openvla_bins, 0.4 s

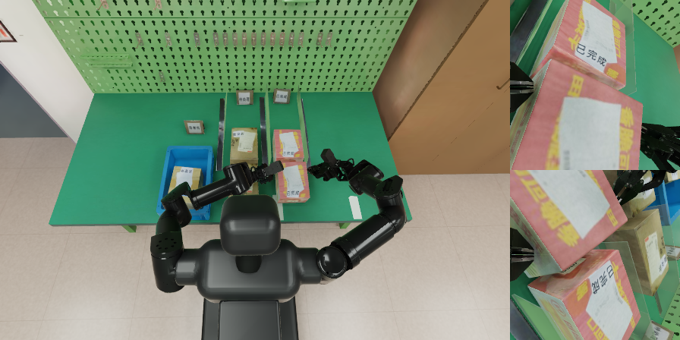R 273 2 1404, -67 -1 74, 50 -75 44, 0. L 89 4 1398, 51 -15 85, 40 92 -7, 0. Camera 1337, 1 -50 -86

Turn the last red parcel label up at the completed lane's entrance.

127 124 148 127 127 127 1 128 124 147 127 128 127 0
